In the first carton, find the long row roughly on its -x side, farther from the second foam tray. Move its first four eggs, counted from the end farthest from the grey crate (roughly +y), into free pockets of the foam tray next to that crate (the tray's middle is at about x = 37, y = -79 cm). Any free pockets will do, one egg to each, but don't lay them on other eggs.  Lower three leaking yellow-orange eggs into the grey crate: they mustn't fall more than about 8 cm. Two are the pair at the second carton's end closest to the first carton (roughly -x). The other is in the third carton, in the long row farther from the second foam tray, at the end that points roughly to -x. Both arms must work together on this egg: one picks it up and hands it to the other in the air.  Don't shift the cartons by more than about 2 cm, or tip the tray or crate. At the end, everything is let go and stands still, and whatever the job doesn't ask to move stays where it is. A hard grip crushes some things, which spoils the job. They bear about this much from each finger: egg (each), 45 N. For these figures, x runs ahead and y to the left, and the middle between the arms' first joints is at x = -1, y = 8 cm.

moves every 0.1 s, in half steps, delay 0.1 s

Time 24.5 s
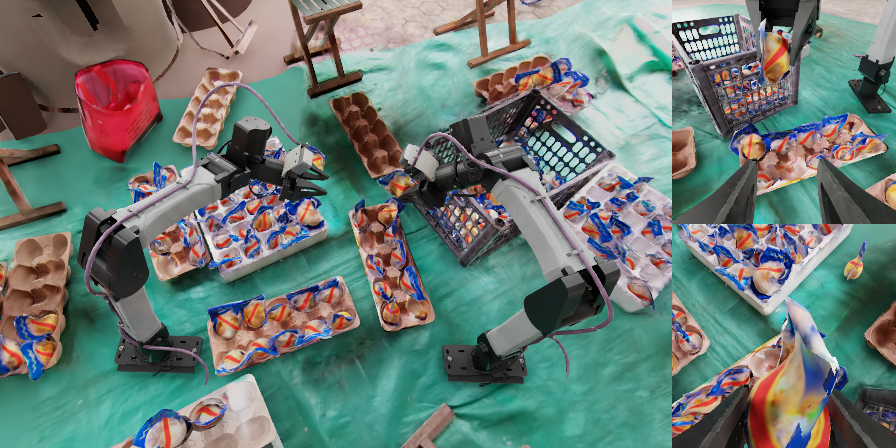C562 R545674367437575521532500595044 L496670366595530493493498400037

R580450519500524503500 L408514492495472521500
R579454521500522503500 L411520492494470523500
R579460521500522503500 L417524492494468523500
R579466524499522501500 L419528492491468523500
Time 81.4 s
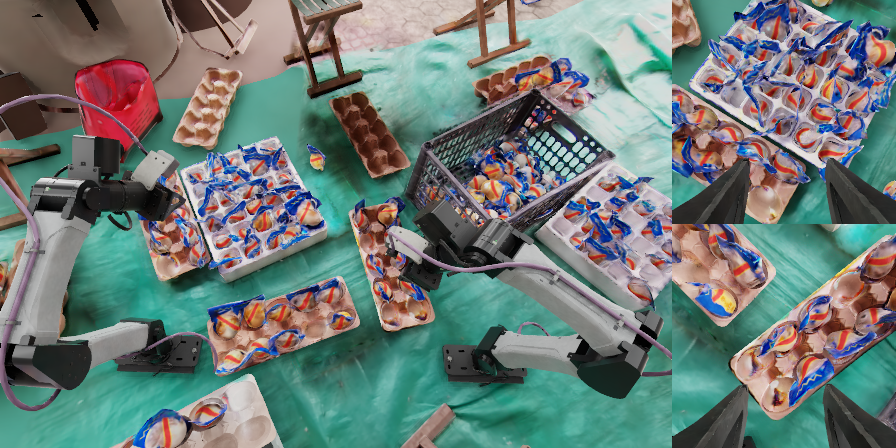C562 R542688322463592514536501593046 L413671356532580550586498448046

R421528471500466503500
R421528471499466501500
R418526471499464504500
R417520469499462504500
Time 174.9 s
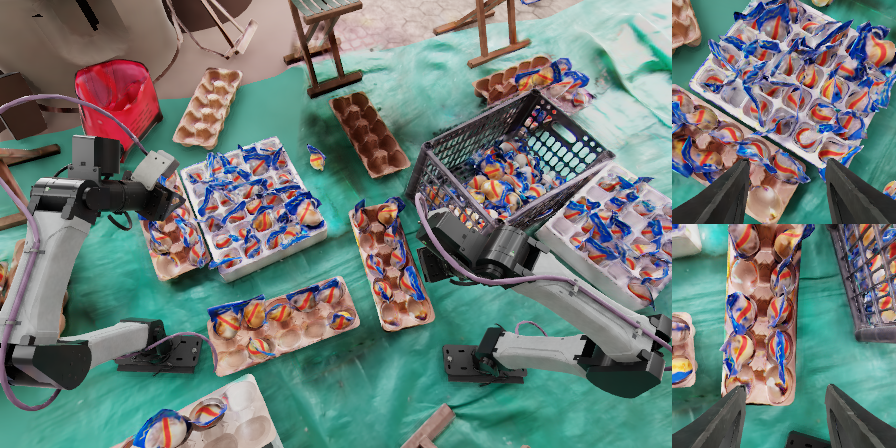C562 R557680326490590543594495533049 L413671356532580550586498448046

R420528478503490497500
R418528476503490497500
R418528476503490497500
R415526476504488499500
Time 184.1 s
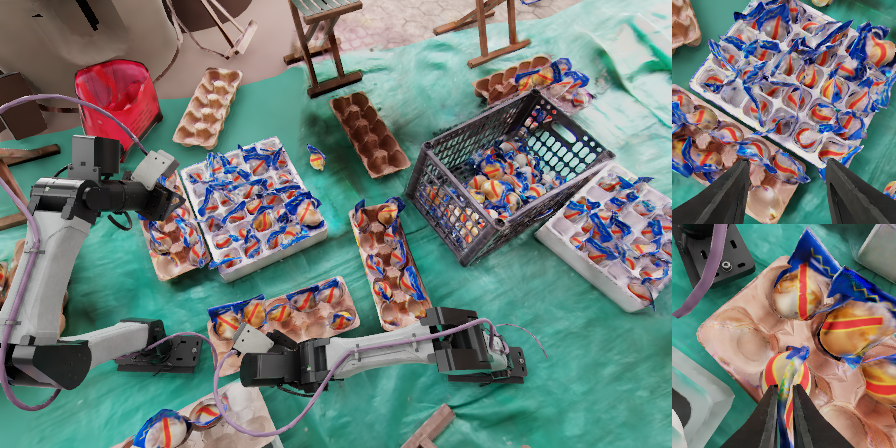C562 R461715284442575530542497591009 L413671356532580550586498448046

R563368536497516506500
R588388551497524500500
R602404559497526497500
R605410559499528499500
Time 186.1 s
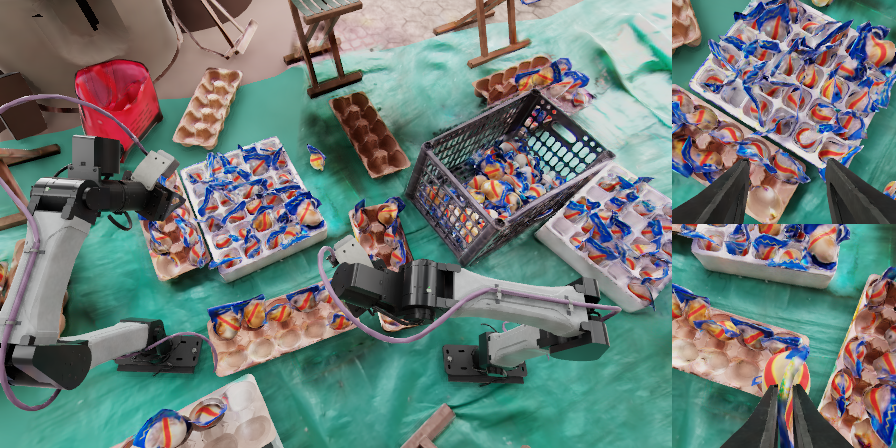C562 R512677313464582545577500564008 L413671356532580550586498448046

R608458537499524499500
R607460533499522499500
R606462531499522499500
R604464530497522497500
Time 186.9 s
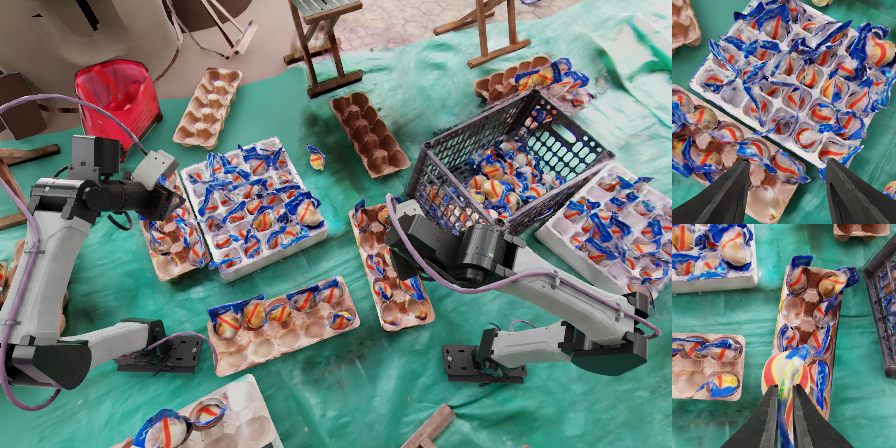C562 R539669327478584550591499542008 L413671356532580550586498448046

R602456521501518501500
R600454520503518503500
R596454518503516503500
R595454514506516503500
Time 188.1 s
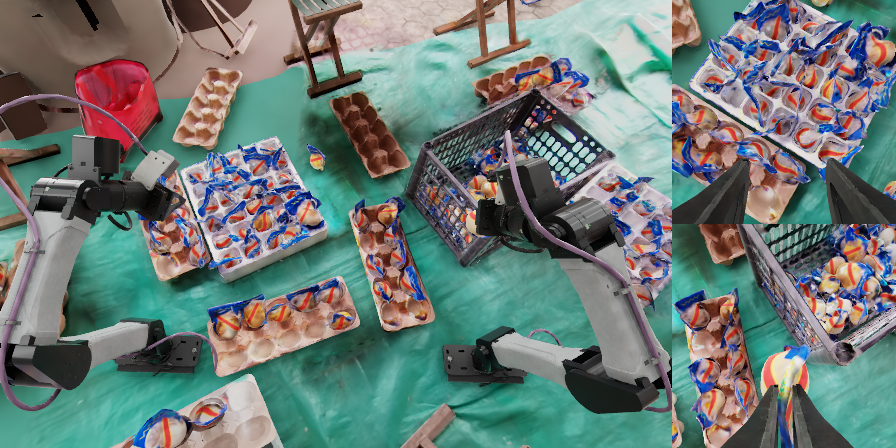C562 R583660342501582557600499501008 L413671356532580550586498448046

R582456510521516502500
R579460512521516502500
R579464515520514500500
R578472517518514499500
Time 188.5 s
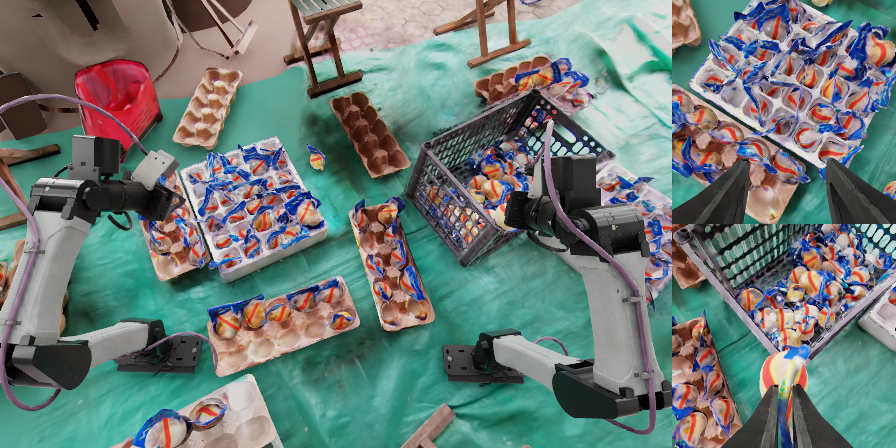C562 R599657344509579560599499486008 L413671356532580550586498448046

R576476518517512497500
R572480519517510497500
R575482522516510496500
R575488528516510496500
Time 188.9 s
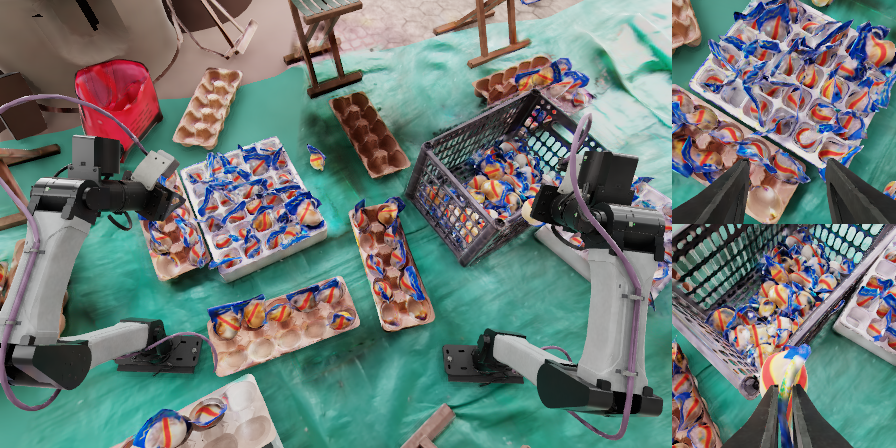C562 R613656347518576562596499473008 L413671356532580550586498448046

R573490529513510496500
R575492531513508496500
R576490529513508496500
R576492529514508495500
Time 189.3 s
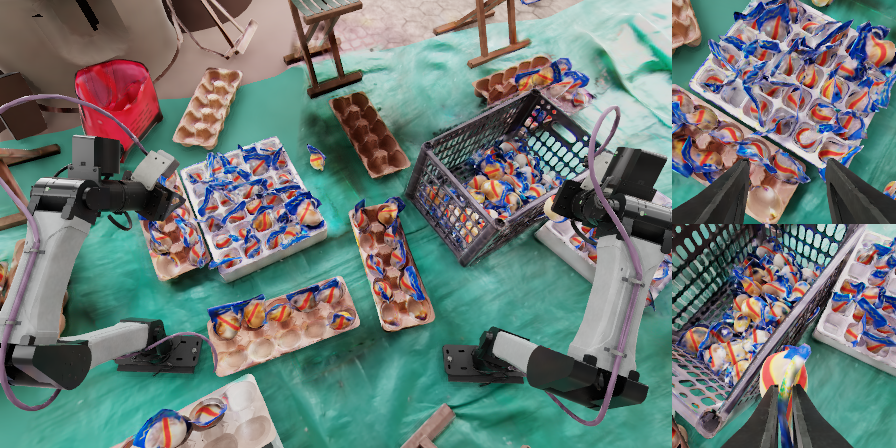C562 R627658350525576561593499463008 L413671356532580550586498448046

R576494529513508496500
R576496529513508496500
R577496531511510494500
R577496531511508494500
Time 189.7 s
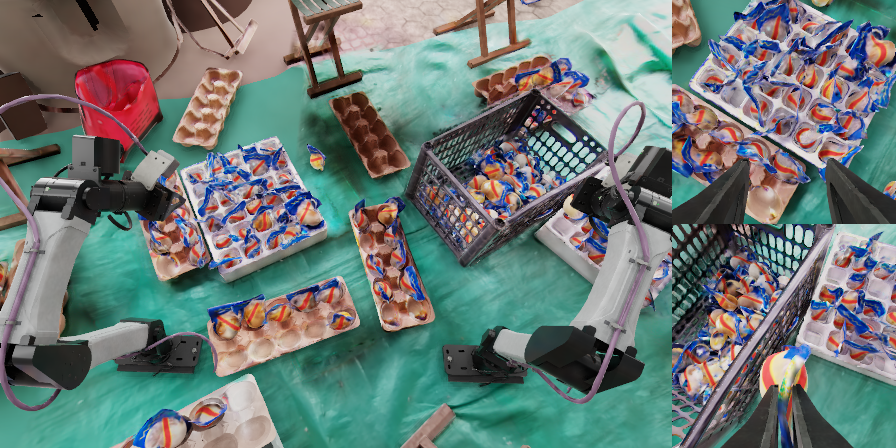C562 R641662353530575559590500455008 L413671356532580550586498448046

R577496531511508494500
R579494529511510494500
R580492531511508492500
R580488531513508490500
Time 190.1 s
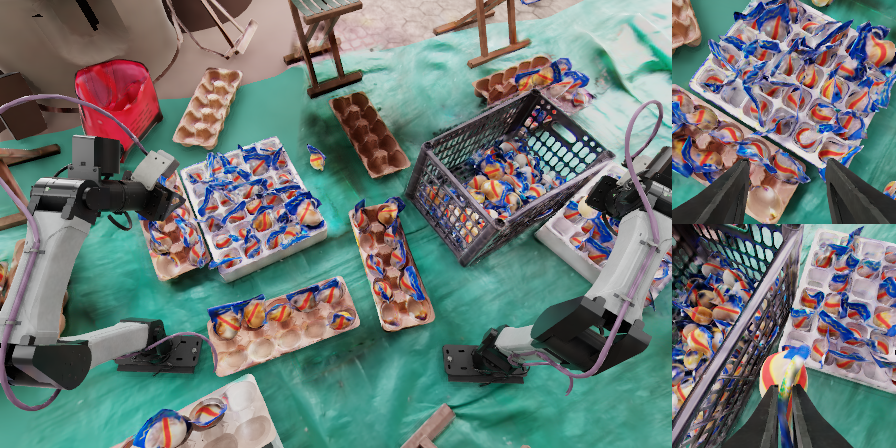C562 R654668357533577555586500449008 L413671356532580550586498448046

R582482532513508490500
R583478534513508490500
R584478535513508490500
R584482532513508490500
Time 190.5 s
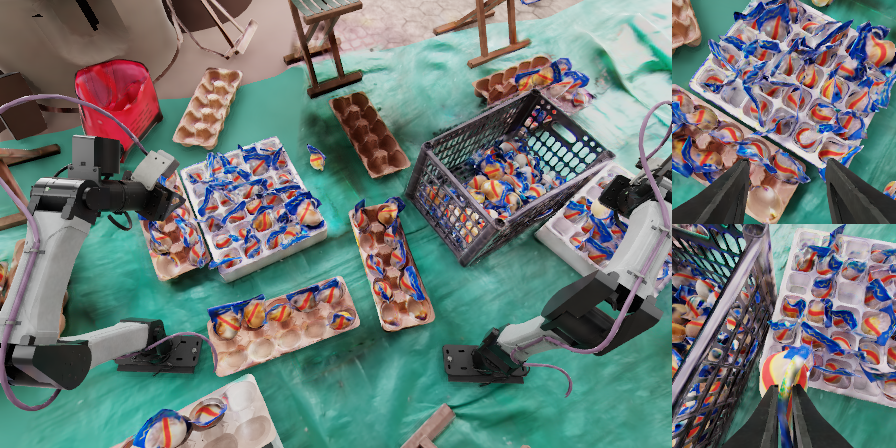C562 R667673360536577552582500443008 L413671356532580550586498448046

R584486529511508492500
R584488529511508492500
R583488531511508492500
R583488531509510492500
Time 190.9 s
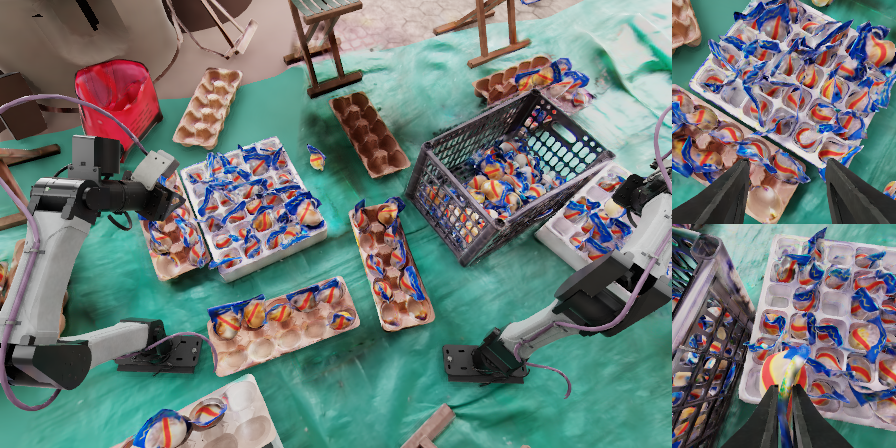C562 R680679364539578550578500438008 L413671356532580550586498448046

R583490531509510492500
R584490529509510492500
R586496525509512492500
R586498522507514493500
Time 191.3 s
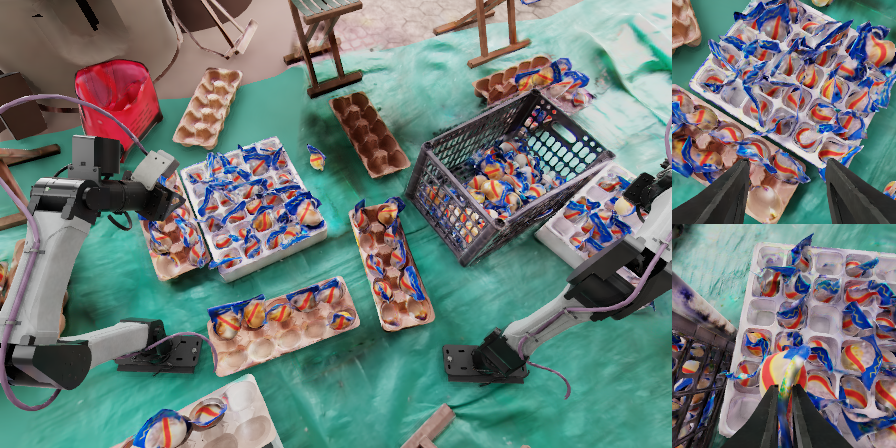C562 R691684368540578548576500435008 L413671356532580550586498448046

R586498522507514493500
R586502522507514493500
R583506520506514494500
R576508515506514494500
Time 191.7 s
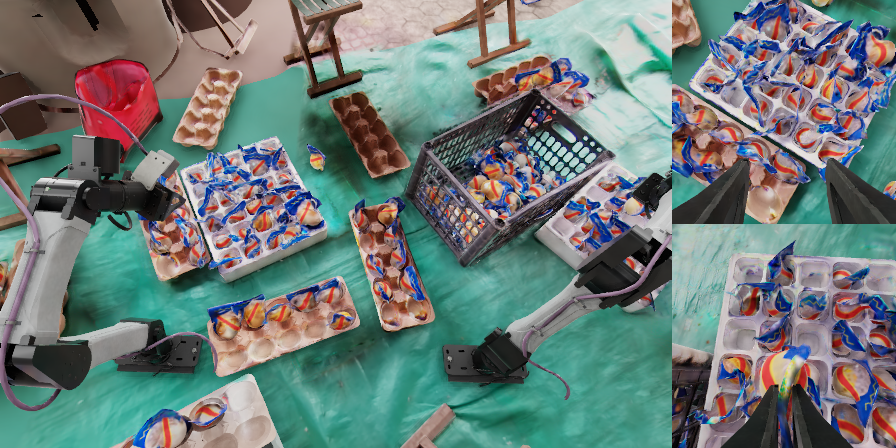C562 R705691373543578545572500431008 L413671356532580550586498448046

R555498511506512494500
R541498505504510496500
R534492506506508494500
R534492506506508494500
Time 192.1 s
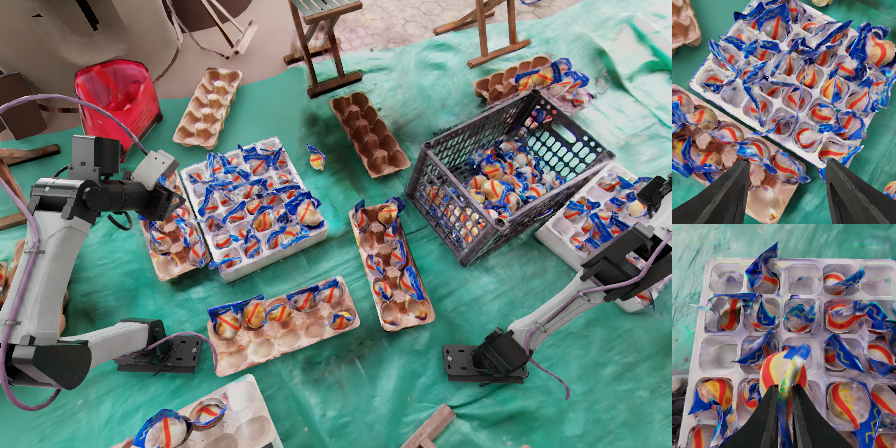C562 R713697375544579543570500428008 L413671356532580550586498448046

R531494503506508494500
R528492503507508493500
R528484503507506493500
R527480505507506493500
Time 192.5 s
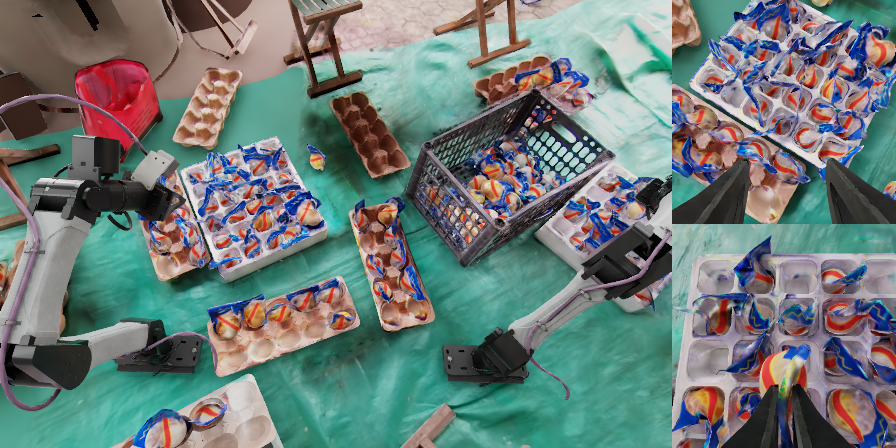C562 R715701375545579542568500427008 L413671356532580550586498448046

R527486505507506493500
R525488503506506494500
R524484505507506493500
R523478503507506493500
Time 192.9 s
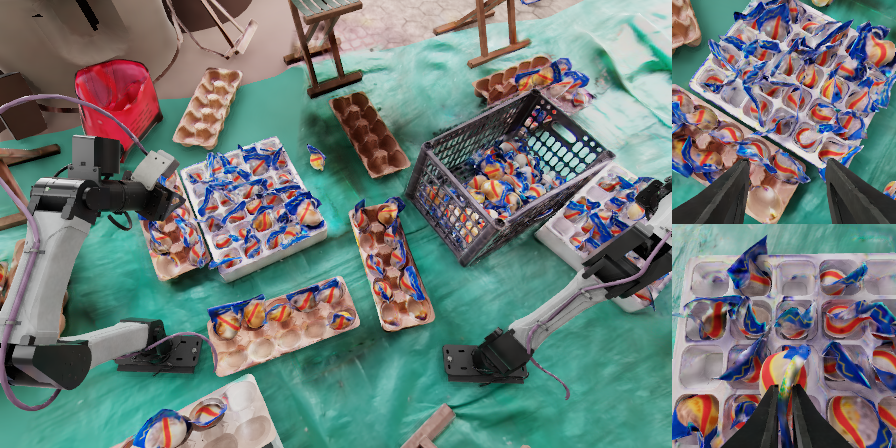C562 R717704375545579541568500426008 L413671356532580550586498448046

R518472502506506492500
R518466502506504492500
R516466502506504492500
R516466502507504493500
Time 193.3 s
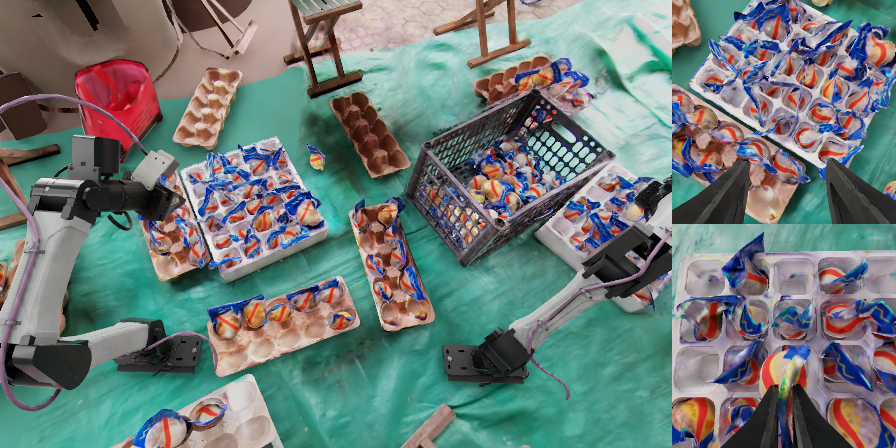C562 R718705376545579541567500426008 L413671356532580550586498448046

R514468500507504493500
R513470502507504493500
R510478502504502496500
R504482501
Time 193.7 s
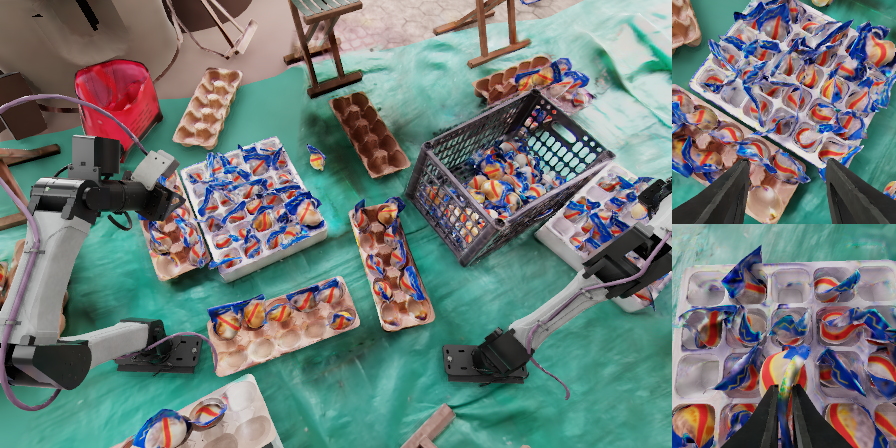C562 R719703376547578542566500425008 L413671356532580550586498448046

R501488501
R497504497
R494510497
R494510497
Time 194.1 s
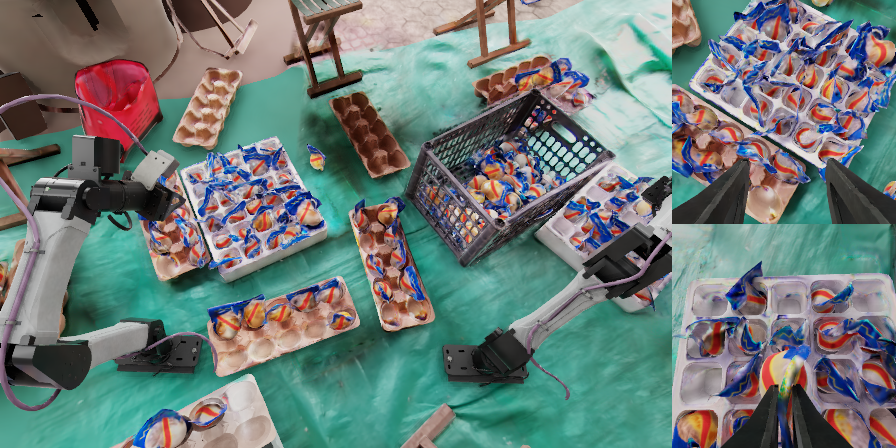C562 R720700376549576543566500425008 L413671356532580550586498448046

R494510497
R494510497
R494510497
R494510497
R496506499
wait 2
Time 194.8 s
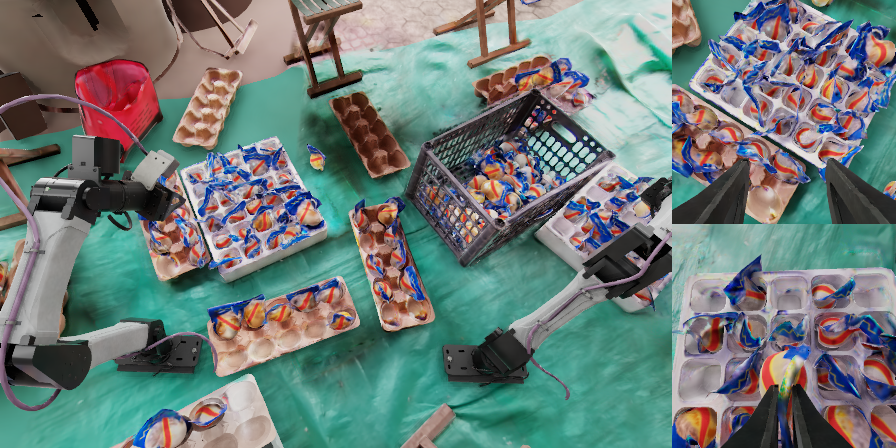C562 R720701376548577543566500425008 L413671356532580550586498448046

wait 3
R503504500
R504508499
R507514499
R509516497
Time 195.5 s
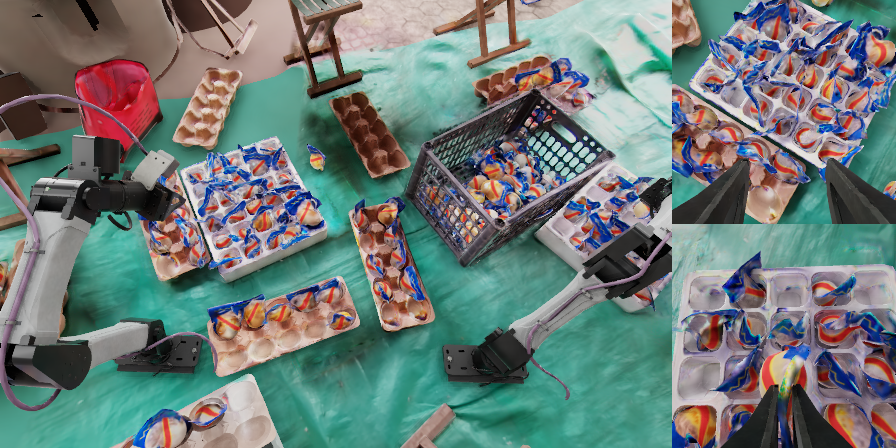C562 R719701376548577542566500425008 L413671356532580550586498448046

R511514500
R511516500
R511516503
R511516503
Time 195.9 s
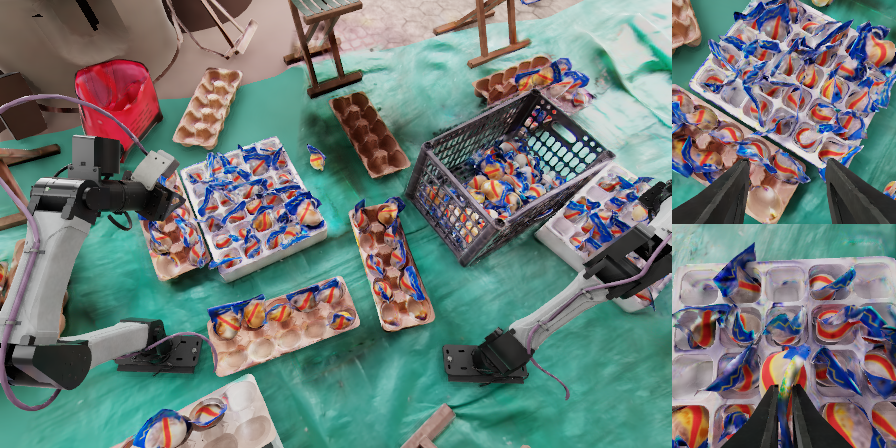C562 R720704374547578541565500424008 L413671356532580550586498448046

R511514503
R511514503503498494500
R510518504
R507514504
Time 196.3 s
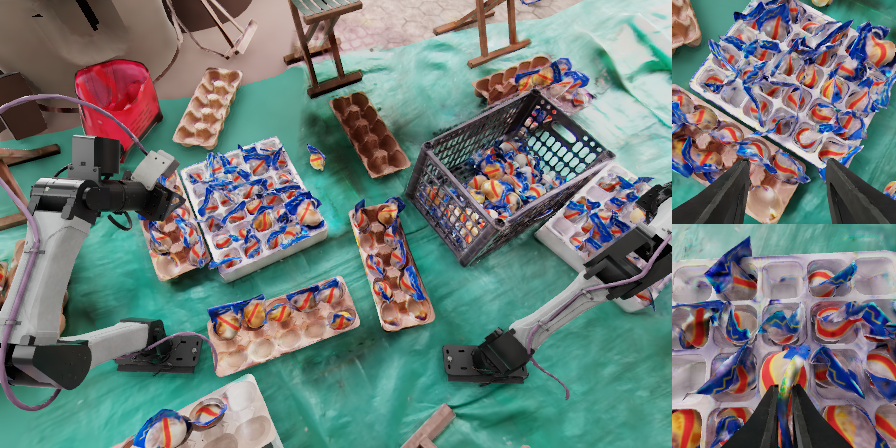C562 R720707374547578541565500424008 L413671356532580550586498448046

R508508506503498494500
R508508506503498494500
R508510506503498494500
R507510504503498494500
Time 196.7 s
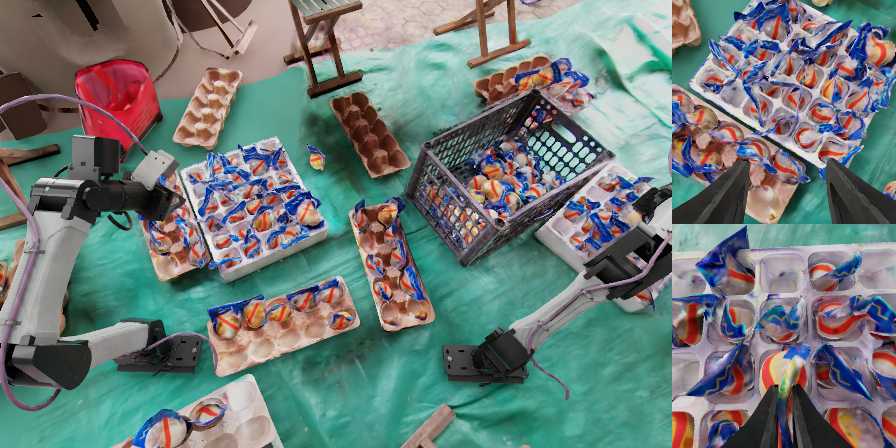C562 R721710374547578541565500424008 L413671356532580550586498448046

R507512504
R507510504503498494500
R507510504
R506510503
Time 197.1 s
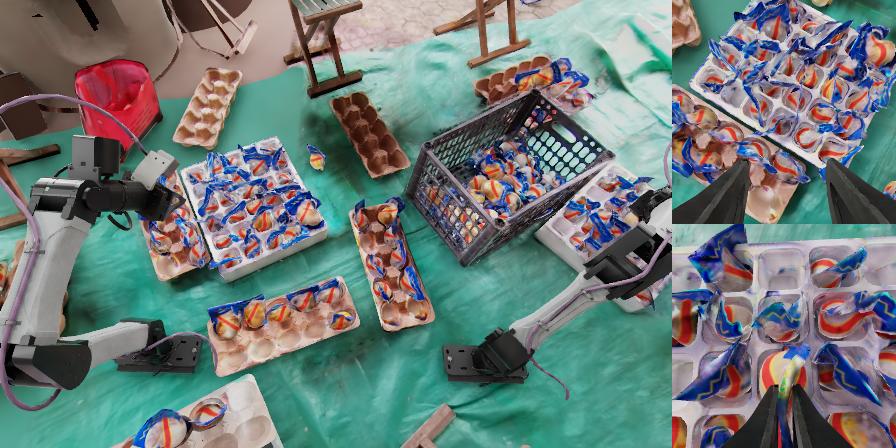C562 R721713374548577541565500424008 L413671356532580550586498448046

R503512503
R503516503
R503518503
R503516503
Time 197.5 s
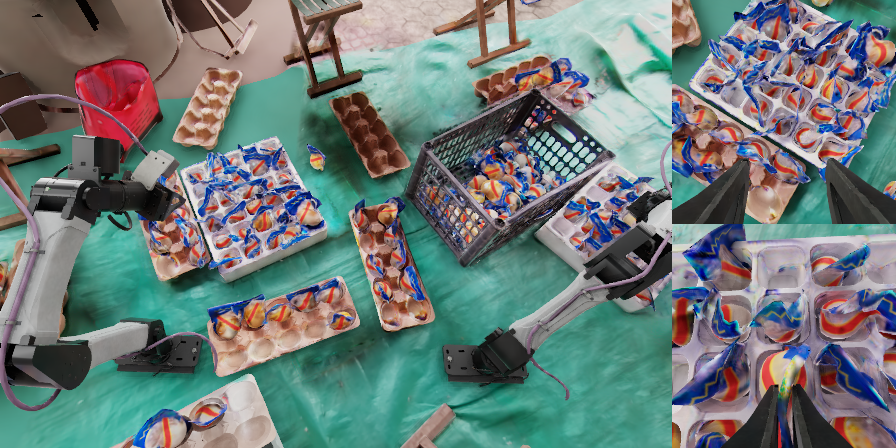C562 R721715374548577542565500424008 L413671356532580550586498448046

R501518501
R501520501
R501524501
R501522501
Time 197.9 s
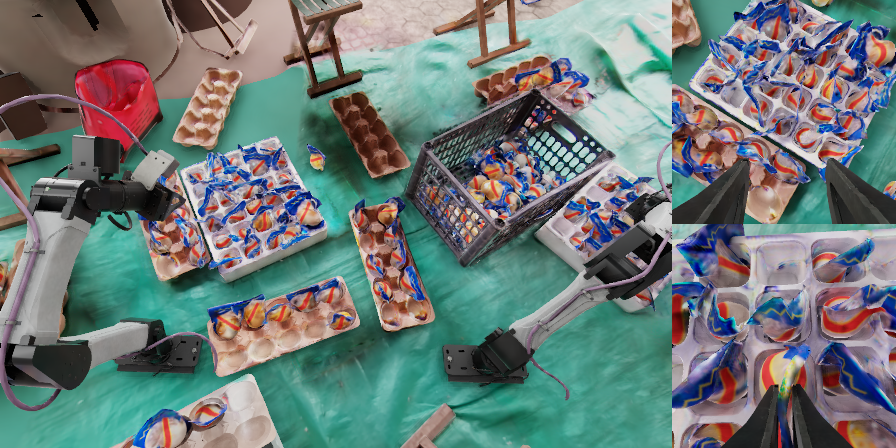C562 R721717374549577542565500424008 L413671356532580550586498448046

R501524501
R500526503
R500528503
R500528503
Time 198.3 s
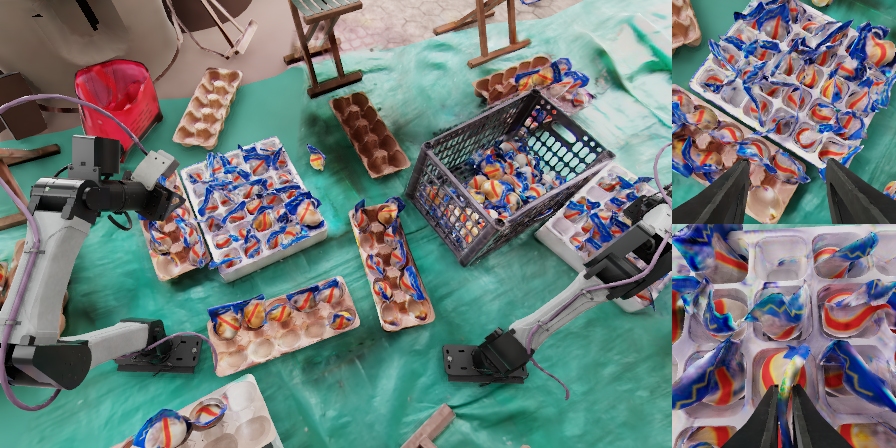C562 R721718374549576542565500424008 L413671356532580550586498448046

R500530503
R500534503
R500536503
R500536503
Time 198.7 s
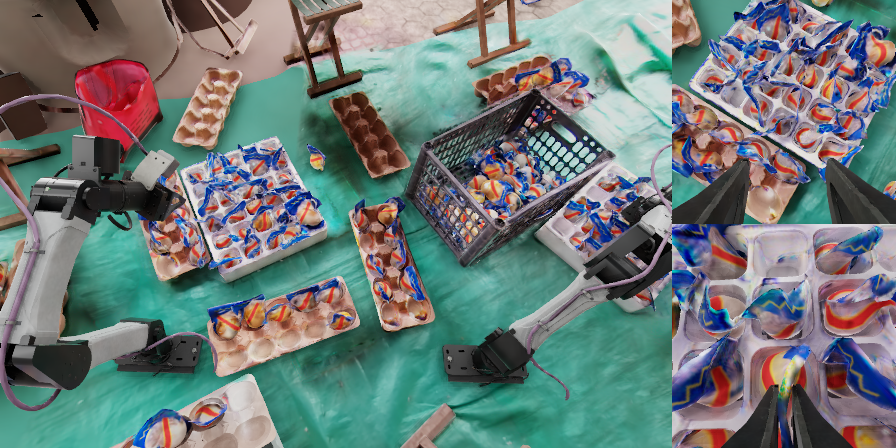C562 R721720374549576542565500424008 L413671356532580550586498448046

R500530503
R499528501
R499528501
R497526500
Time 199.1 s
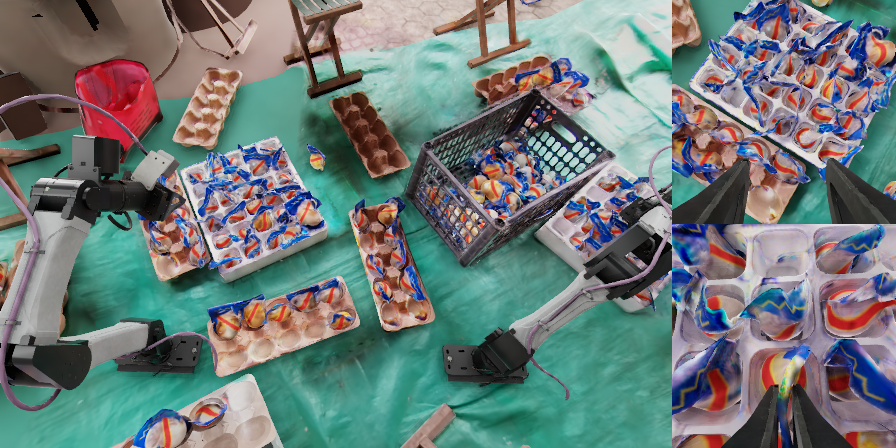C562 R721721375550575543565500424008 L413671356532580550586498448046

R497526500
R497526500
R497524500
R494522497
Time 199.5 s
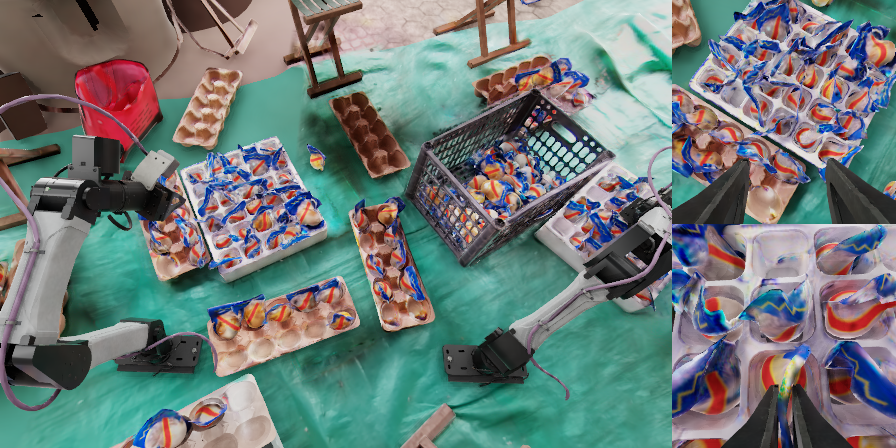C562 R722722375550575543565500424008 L413671356532580550586498448046

R494522497
R494508503499498501509
R496496507500498500509
R497492506501498501514
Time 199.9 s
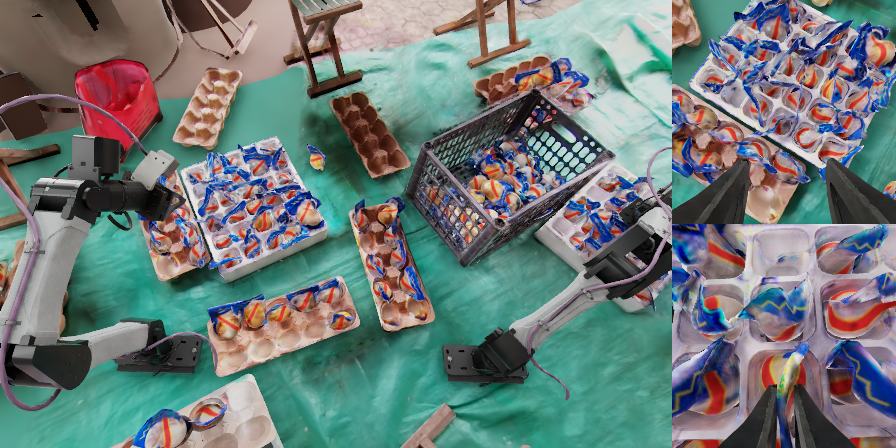C562 R722723375550575543565500424013 L413671356532580550586498448046

R499480504503498497509
R500474506503498497505
R498476507
R500474506
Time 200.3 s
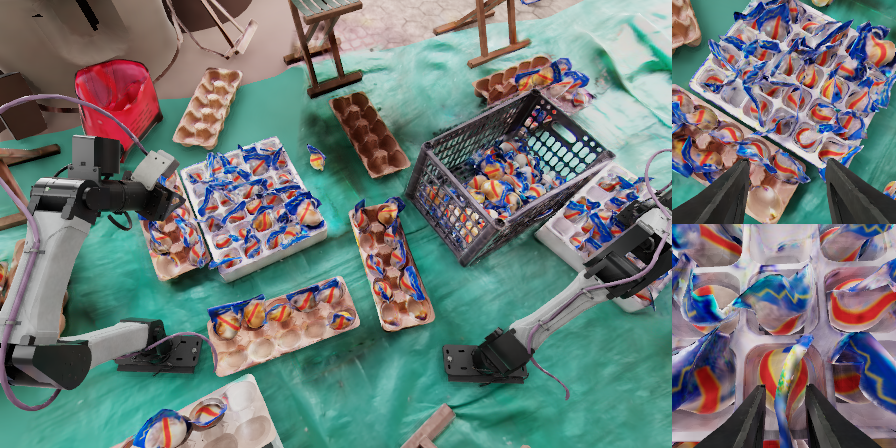C562 R721725375549576542565500424024 L413671356532580550586498448046

R501472504
R501442504
R500410503
R486370491504500496513
R469340477506500494513
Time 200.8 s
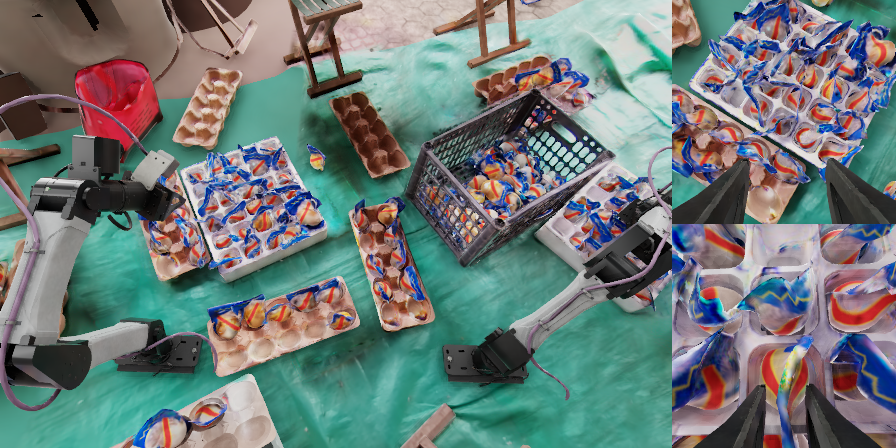C562 R721722375548577542566500425027 L413671356532580550586498448046

R468364476504500496531
R448368461506500494524
R430390445503500497512
R437428452
